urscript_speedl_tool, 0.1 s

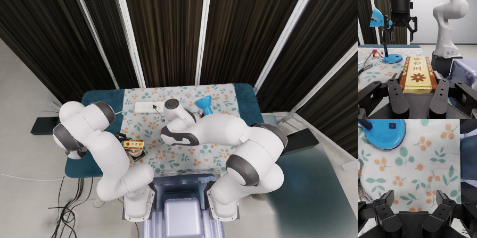R -32 1053 504, 1 100 0, -8 0 -100, 76. L -304 1072 446, 98 18 -5, -5 -2 -100, 52. Camera 1229, 0 86 50, 100 0 0

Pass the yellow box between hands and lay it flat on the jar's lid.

speedl(in_tool([0.024, -0.001, 0.004, 0.00, 0.00, 0.00]), a=5) # right
rq_move(28) # right
speedl(in_tool([-0.018, 0.002, 0.000, -0.02, 0.00, -0.01]), a=5) # left
rq_move(164) # left
